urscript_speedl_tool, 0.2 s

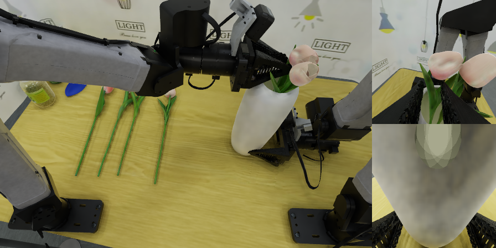R 160 504 288, -99 6 9, 9 0 100, 87. L 165 280 308, 100 7 -7, -6 -14 -99, 28. Camera 544, -2 84 55, 100 3 0

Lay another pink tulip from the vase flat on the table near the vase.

speedl(in_tool([0.000, -0.005, 0.001, 0.00, 0.00, 0.00]), a=5) # right
rq_move(36) # right
speedl(in_tool([0.002, 0.002, 0.002, 0.00, 0.00, 0.00]), a=5) # left
rq_move(182) # left
